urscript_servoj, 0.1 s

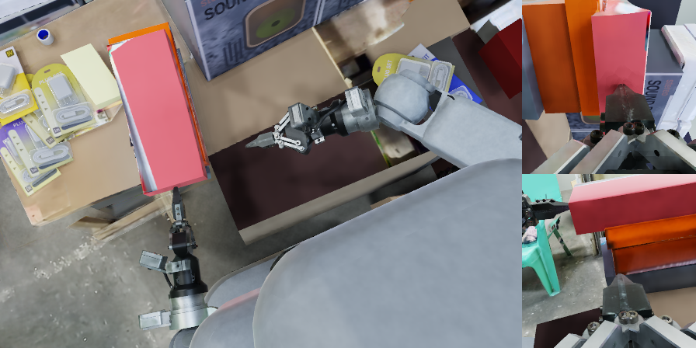R joints -66 47 4 101 21 3 -47, 335 -10 136, 18 92 -34, 98 -19 0, 0. L joints 108 -68 -15 -105 -98 -9 37, 304 149 152, 97 -24 1, -1 0 100, 0. Camera 105 62 1060, 18 -8 -98, -39 -92 0
servoj([-1.1510, 0.8144, 0.0613, 1.7580, 0.3619, 0.0479, -0.8280]) # right
rq_move(255) # right
servoj([1.8789, -1.1837, -0.2534, -1.8296, -1.7167, -0.1643, 0.6467]) # left
rq_move(255) # left

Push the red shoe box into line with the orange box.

servoj([1.8493, -1.1984, -0.2586, -1.8262, -1.7127, -0.1481, 0.6212]) # left
